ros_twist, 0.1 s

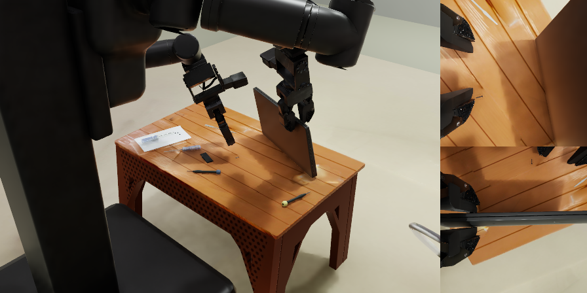R 441 -220 168, 36 8 -93, 87 -38 31, 25. L 400 8 46, 31 -20 -93, -58 -82 -2, 60. Camera -545 -827 800, 62 58 -53, 68 -74 0

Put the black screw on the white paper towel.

right_twist: {linear: {x: 0.000, y: 0.000, z: 0.000}, angular: {x: 0.00, y: 0.00, z: 0.00}}
right_gripper: {position: 0.018}
left_twist: {linear: {x: 0.002, y: -0.026, z: -0.009}, angular: {x: 0.10, y: -0.07, z: 0.47}}
left_gripper: {position: 0.060}
